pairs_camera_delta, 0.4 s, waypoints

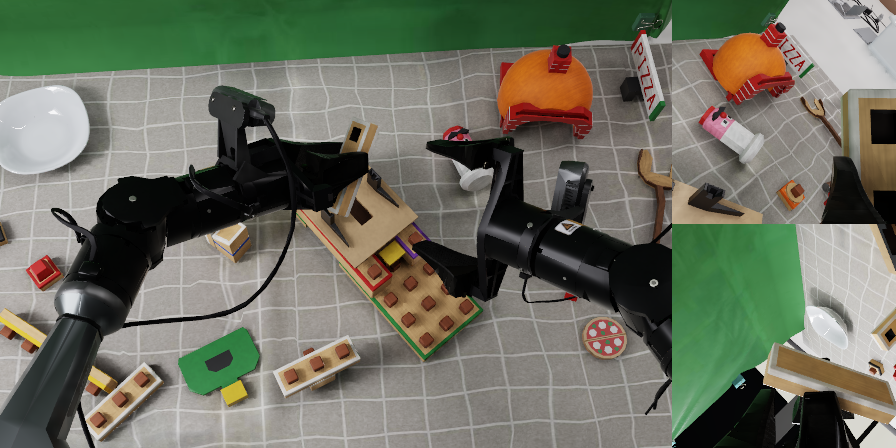R 97 -23 756, -69 -34 64, -8 91 40, 99. L 9 -65 778, 84 -30 46, 54 31 -78, 31. Camera 929, 0 -38 -92

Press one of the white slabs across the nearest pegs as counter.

R: position x=-34 y=-16 z=+6 rotation rx=-12.0 ry=-9.3 rz=+10.0 grip=+1 | L: position x=+0 y=-1 z=+2 rotation rx=-0.2 ry=-0.1 rz=-0.4 grip=-13
